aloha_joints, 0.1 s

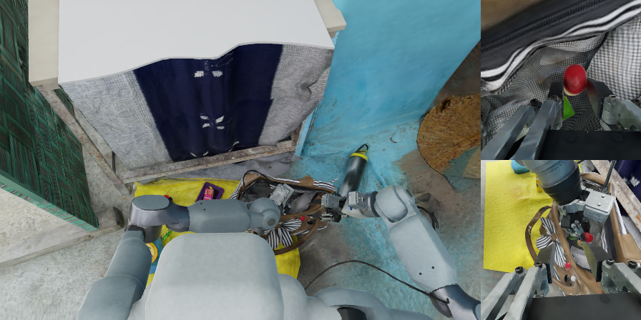R joints -76 25 26 100 15 -2 -63, 358 -272 298, 17 63 -76, 98 -13 11, 38. L joints 12 -88 70 -72 -91 23 -44, 446 -208 142, 43 -33 -84, -61 -80 0, 27. Camera -2 -21 1483, 42 -1 -91, -1 -100 1
[0.215, -1.529, 1.226, -1.254, -1.590, 0.396, -0.763, 0.27, -1.327, 0.430, 0.447, 1.753, 0.265, -0.026, -1.091, 0.38]

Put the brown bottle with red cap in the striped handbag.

[0.221, -1.533, 1.225, -1.242, -1.582, 0.393, -0.758, 0.43, -1.327, 0.430, 0.447, 1.753, 0.265, -0.026, -1.091, 0.37]
